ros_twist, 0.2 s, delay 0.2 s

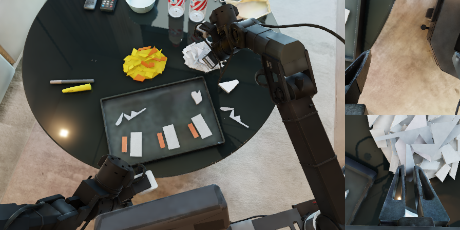R 540 -238 50, 32 17 -93, 50 -87 1, 11. L 174 91 102, 7 -34 -94, -98 -20 0, 99. Camera 103 6 819, 34 -9 -94, -25 -97 0

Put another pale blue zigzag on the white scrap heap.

right_twist: {linear: {x: 0.002, y: 0.001, z: 0.005}, angular: {x: 0.00, y: -0.02, z: -0.02}}
right_gripper: {position: 0.024}
left_twist: {linear: {x: 0.000, y: 0.000, z: 0.000}, angular: {x: 0.00, y: 0.00, z: 0.00}}
left_gripper: {position: 0.100}
